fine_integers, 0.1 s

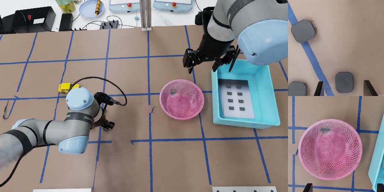R 489 -188 305, 0 2 -100, 4 -100 -2, 80. L 380 210 33, 0 0 -100, -40 -92 0, 52. Camera 167 -10 806, 42 4 -91, -2 -100 -5
48949,-18816,30494,-31203,-633,70,8018,38007,20956,3289,30756,-6348,14,5151

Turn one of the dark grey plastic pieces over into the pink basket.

48380,-17095,28893,-31225,-496,71,7287,37784,20825,2762,30856,-6229,-10,4227
